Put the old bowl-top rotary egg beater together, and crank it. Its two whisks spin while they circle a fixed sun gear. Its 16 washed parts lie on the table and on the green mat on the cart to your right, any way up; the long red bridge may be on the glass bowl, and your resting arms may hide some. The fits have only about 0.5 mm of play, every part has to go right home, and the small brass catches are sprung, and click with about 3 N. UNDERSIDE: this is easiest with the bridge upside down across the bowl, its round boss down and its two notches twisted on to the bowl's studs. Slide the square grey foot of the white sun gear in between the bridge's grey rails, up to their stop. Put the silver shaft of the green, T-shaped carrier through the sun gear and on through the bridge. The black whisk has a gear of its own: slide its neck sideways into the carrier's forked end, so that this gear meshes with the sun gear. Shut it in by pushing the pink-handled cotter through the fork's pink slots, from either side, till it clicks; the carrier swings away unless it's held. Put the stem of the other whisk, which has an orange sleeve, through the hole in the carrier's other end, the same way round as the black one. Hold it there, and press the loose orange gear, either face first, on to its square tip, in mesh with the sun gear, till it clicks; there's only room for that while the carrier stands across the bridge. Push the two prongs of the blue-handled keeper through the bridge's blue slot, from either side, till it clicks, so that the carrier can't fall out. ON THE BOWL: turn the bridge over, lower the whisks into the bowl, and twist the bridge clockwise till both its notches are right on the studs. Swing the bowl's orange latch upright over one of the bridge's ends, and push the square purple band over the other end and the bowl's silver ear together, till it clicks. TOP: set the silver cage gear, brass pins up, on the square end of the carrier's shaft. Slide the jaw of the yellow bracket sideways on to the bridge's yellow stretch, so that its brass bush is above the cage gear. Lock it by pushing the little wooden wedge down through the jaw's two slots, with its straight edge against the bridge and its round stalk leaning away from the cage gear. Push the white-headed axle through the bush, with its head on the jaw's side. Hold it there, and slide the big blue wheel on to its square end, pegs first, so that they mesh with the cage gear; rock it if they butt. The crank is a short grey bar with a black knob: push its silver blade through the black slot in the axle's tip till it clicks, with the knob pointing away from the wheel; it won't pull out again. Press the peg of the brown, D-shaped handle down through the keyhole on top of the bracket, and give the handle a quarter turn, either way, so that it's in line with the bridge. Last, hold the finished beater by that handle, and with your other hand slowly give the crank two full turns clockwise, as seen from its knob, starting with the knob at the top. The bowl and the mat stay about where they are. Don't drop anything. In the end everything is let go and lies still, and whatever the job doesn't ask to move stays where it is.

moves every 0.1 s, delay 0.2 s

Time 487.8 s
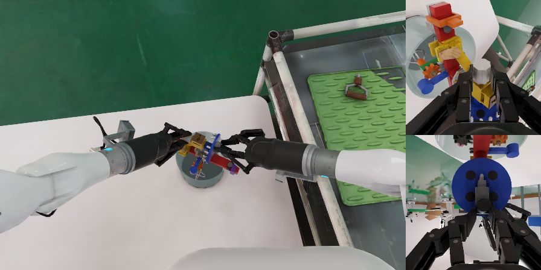C567 R509703328423553535458499409017e592633242 L488712338552569550531430564021e406600257

hold
hold
hold
hold
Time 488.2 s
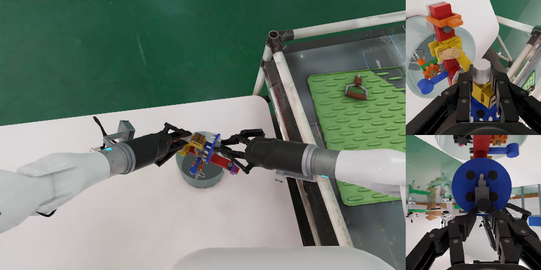C567 R509703328423553535458498409017e592633242 L488712338552569550531430564021e406600257

R500501500500500500514
R500501500500500500513
R500501500500500500511
hold
hold
